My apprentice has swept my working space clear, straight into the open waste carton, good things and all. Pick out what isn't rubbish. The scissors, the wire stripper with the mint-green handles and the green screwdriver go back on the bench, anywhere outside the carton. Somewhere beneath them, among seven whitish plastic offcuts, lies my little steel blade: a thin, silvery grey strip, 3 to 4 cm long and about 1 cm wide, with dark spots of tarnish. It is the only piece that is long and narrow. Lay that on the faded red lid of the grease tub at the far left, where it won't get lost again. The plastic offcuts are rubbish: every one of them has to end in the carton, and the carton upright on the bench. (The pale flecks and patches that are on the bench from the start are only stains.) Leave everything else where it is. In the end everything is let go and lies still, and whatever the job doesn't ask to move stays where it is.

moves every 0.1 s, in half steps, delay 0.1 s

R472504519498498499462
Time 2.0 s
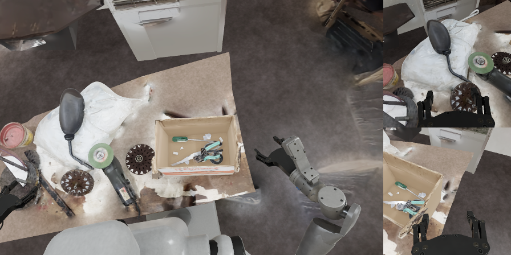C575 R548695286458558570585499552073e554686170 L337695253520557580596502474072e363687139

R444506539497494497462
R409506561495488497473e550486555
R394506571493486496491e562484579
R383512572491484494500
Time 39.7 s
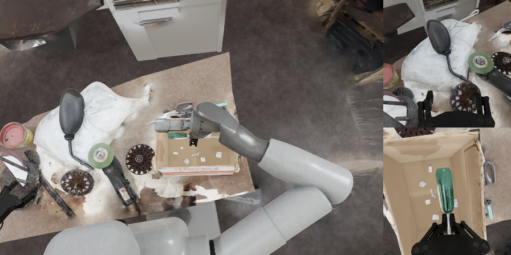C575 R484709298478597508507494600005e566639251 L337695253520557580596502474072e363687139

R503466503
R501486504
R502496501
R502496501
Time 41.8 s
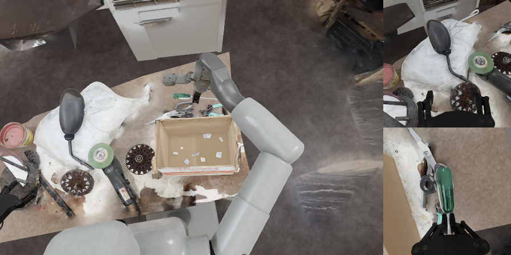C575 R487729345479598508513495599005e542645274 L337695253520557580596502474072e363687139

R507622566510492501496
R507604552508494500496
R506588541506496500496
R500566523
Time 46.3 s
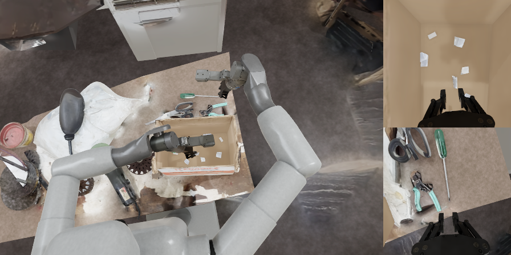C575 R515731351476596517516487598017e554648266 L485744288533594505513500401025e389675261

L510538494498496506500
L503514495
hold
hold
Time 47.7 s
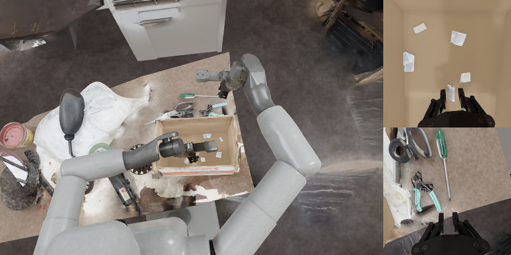C575 R515731351476596517516487598017e554648266 L486759286530595504514500401025e393677261

L501516498
L501516498e507488504
L501512498e507486506
L498510499
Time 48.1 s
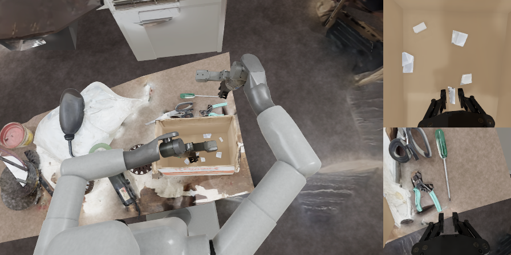C575 R515731351476596517516487598017e554648266 L486760286531595504514499401023e394676261

L496510499
L496508499
L496508499
L496508499
L496508499
L496508499
L496508499
L496508499
L496508499
L496508499
L496508499
L496508499499502502494
L496506499499502502494
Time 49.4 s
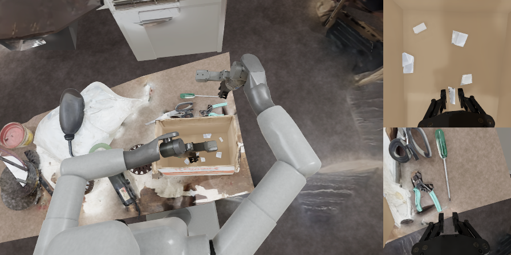C575 R515731351476596517516487598017e554648266 L486760286531595504514500401023e394676261

L496506499501500502488
L496506501502500501490
L496504499500500500492
L496502501500500500494
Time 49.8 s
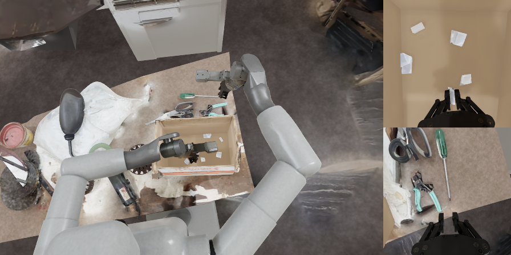C575 R515731351476596517516487598017e554648266 L486761285531595504513500401009e394676261

L498502501499500502495
L498502501500500500495
L498502501502500501504
hold
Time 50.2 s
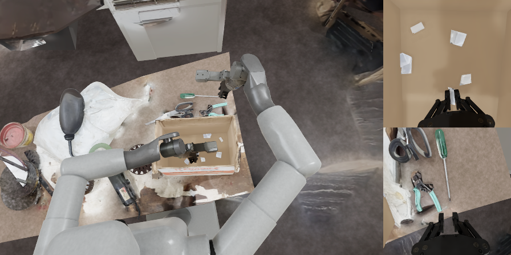C575 R515731351476596517516487598017e554648266 L486761285531595504513500401009e394676261

hold
hold
hold
L498486501
L498470501
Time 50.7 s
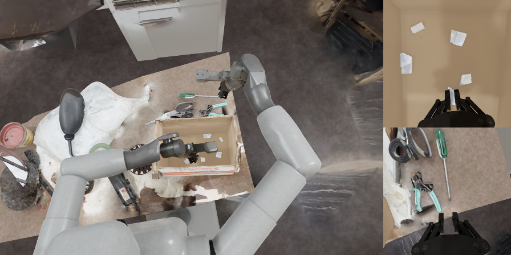C575 R515731351476596517516487598017e554648266 L486761285530595504513500401009e394675262

L501448502498500499500
L507434504497504497500
L504416509495506497500e493426519
L499402512495508497500e493408519
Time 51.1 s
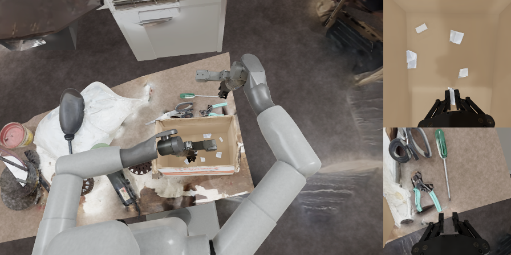C575 R515731351476596517516487598017e554648266 L485752285530596501512498401009e392670263

L491396518497510497500
L486396513497510497500
L478390511499510487500
L471384509504510476500
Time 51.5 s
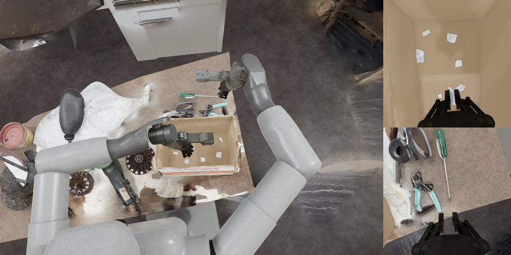C575 R515731351476596517516487598017e554648266 L481733287532595495506493400009e388654265

L461386508505510474500
L459390499502510476500e413440470
L469412500503508480500
L475434502504506486500
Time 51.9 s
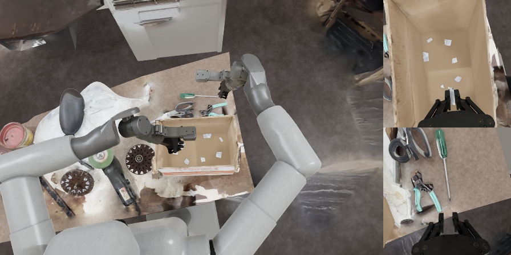C575 R515731351476596517516487598017e554648266 L473713289546589494499494400009e372643261

L490464497502504492500
L502480499
L508492494
L507492496
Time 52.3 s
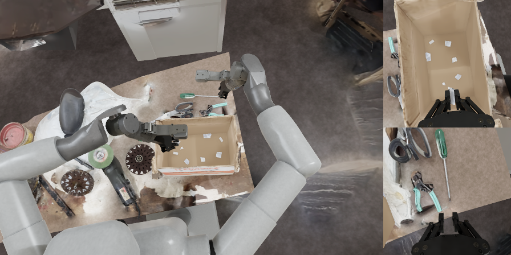C575 R515731351476596517516487598017e554648266 L470707289549587495497496400009e367640259

L507492496
L507492496
L505494497
L503496497
hold
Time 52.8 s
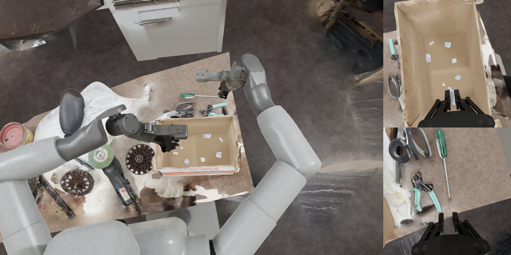C575 R515731351476596517516487598017e554648266 L471706289550587495497496400009e367640259

hold
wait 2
L472492505500494500500
L444486510500486500500
L416480519501478502500
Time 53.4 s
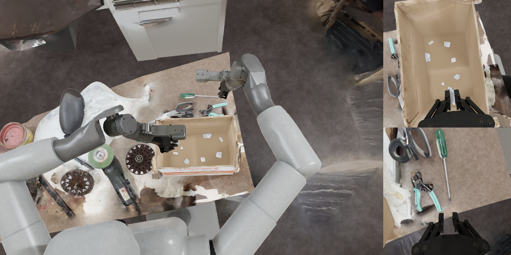C575 R515731351476596517516487598017e554648266 L468705289550586496499496400009e364640257

L404478518501478502500
L398478518503476503500
L394482517503472503500
L381488518502466501500
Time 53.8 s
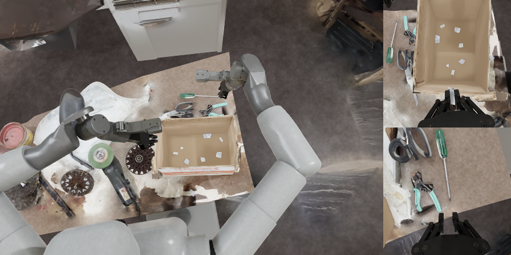C575 R515731351476596517516487598017e554648266 L449701292549587505516497401009e350639248

L366492520502460501500
L358498520503458503500
L360500518503458503500
L359500518501458502500
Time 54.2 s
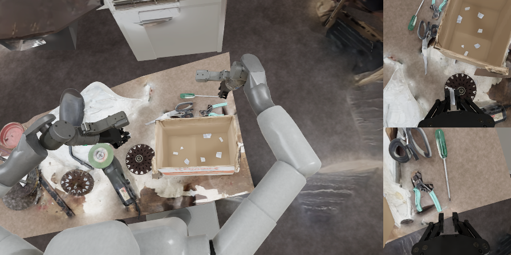C575 R515731351476596517516487598017e554648266 L422700296544588520542500409009e335641232

L359500518501458502500
L356500519503456505500
L357502517503456505500
L359500516501458502500
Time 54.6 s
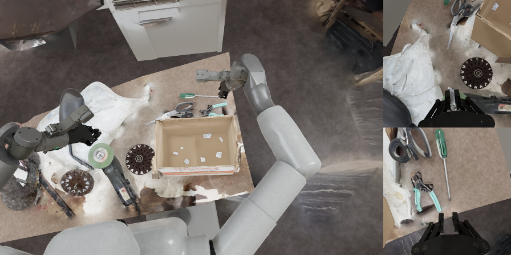C575 R515731351476596517516487598017e554648266 L394700300534588533567503426009e327644215

L356500519502456501500
L354500521503456503500
L355502517501456502500
L355506515501456502500
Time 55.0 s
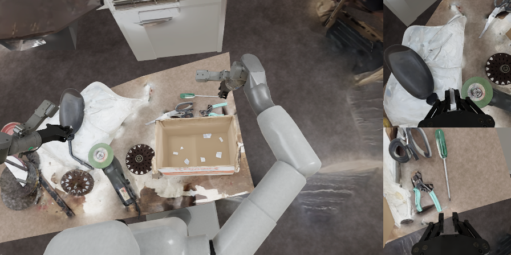C575 R515731351476596517516487598017e554648266 L366699305521588544586505449009e324647204

L353510514501456502500
L356518513501456502500
L356524513501454502500
L363532511501458502500
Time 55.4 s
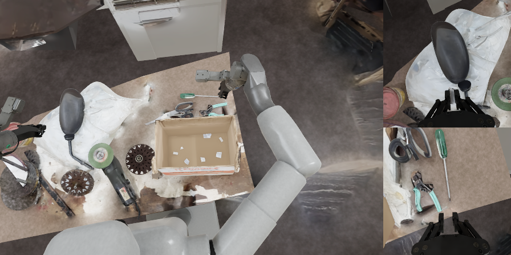C575 R515731351476596517516487598017e554648266 L337701308504587549597508477009e324648199

L369538508501460502500
L377548504499462502500
L382552501499464502500
L385558502499464502500
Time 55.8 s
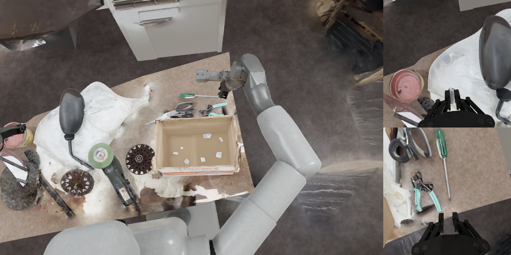C575 R515731351476596517516487598017e554648266 L312707311489586551599510505009e324649200

L386564500499464502500
L388568499499466502500e505526535
L387568497499464504500e508530539
L393568498499464502500
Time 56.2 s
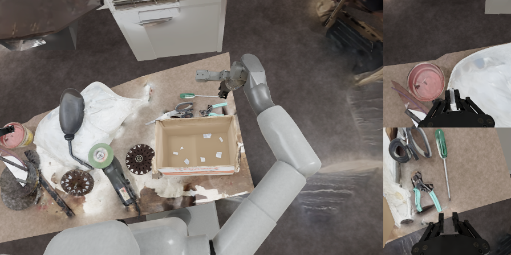C575 R515731351476596517516487598017e554648266 L289718312476584548595511529009e325652206

L397566499499468502500
L414552498499474502500
L434542493498480501500
L464524495498488499500
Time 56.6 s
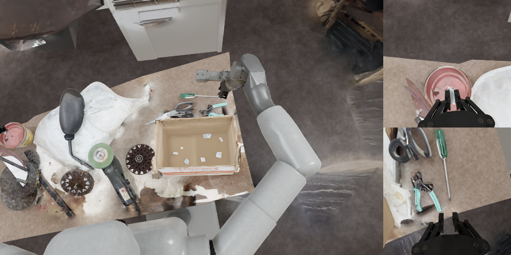C575 R515731351476596517516487598017e554648266 L271728313466584543587511548009e327656215

L487512494
L497506495
L497506495
L497506495
